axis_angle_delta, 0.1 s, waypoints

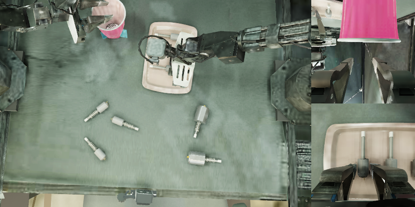R 56 -68 22, 4 34 -94, 100 -10 0, 23. L 172 115 155, 32 -90 -31, 94 34 0, 34. Camera -225 -29 930, 19 0 -98, 4 -100 0

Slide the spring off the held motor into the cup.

right position: 0.0 0.0 0.1; rotation: 0.72 0.39 0.57 0.1; gripper: 2.9
left position: 0.0 0.0 0.0; rotation: -0.48 -0.31 -0.82 0.3; gripper: 3.4
